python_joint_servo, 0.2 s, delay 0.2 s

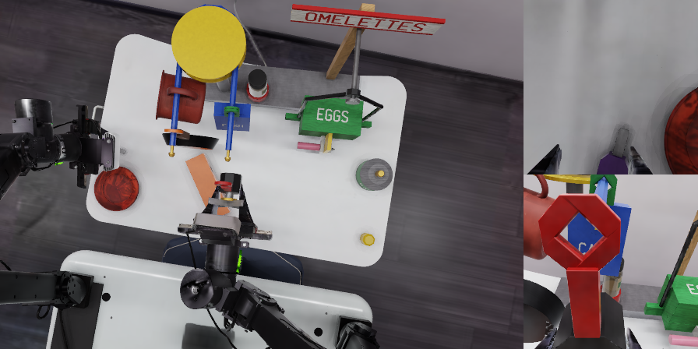R joints 74 95 42 30 67 14, 261 -4 234, 98 7 -17, 9 -99 10, 38. L joints 13 100 51 -32 30 100, 319 288 74, 22 -46 -86, -97 -6 -22, 43. Camera 262 -67 999, 5 1 -100, 16 -99 0
right.servo_j([1.283, 1.650, 0.731, 0.521, 1.175, 0.253])
right.gripper.move(0.038)
left.servo_j([0.230, 1.748, 0.897, -0.551, 0.530, 1.751])
left.gripper.move(0.043)

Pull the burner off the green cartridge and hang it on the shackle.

right.servo_j([1.279, 1.690, 0.749, 0.638, 1.190, 0.252])
right.gripper.move(0.000)
left.servo_j([0.432, 2.282, 1.516, -1.226, 0.554, 2.333])
left.gripper.move(0.042)
